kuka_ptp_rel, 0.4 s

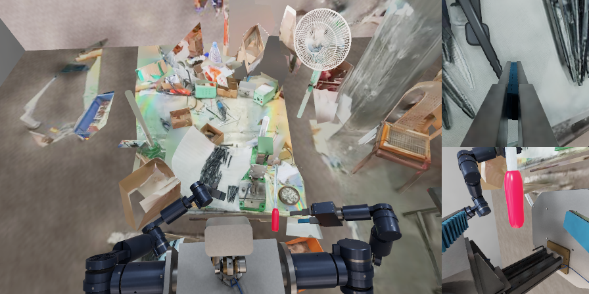R joints 122 -56 99 133 105 -102 -104, 213 -301 332, 13 84 -53, -9 -52 -85, 91. L joints -114 -107 147 -74 -9 78 -34, 464 31 18, 24 -31 -92, -46 -87 17, 0. Camera -84 15 1323, 56 -1 -83, -5 -100 -2

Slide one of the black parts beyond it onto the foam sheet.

R: GRIP(91.7)
L: PTP_REL {A1 3.09, A2 0.54, A3 2.02, A4 -4.82, A5 2.22, A6 2.52, A7 -2.08}
